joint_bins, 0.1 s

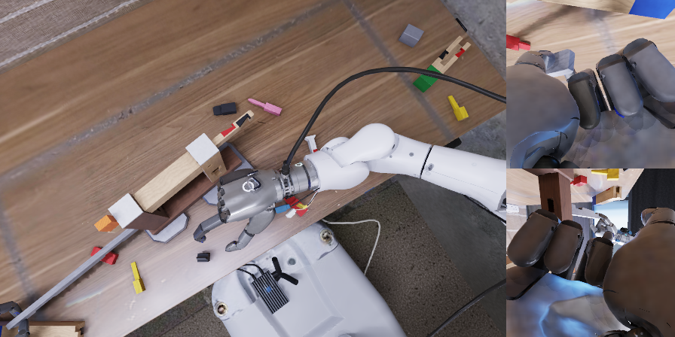R joints -19 -40 -63 -74 -33 52 -19, 418 65 134, -30 79 -53, -74 -54 -40, 44, tips -25 -137 238, -22 -186 238, -4 -138 138, 19 -142 130, 32 -145 124. L joints 51 74 30 -58 -1 -48 -3, 500 458 95, 11 -50 -86, 98 19 2, 10, tips -43 156 224, -42 172 225, -18 138 131, 4 142 127, 22 145 123. Camera 386 2 768, 18 -11 -98, -54 -84 0

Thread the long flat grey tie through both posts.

128 128 128 128 128 128 128 124 128 128 128 128 128 128 128 128 128 128 128 128 128 128 128 132 126 120 128 131 128 125 0 128 128 128 128 128 128 128 128 128 128 128 128 128 128 128
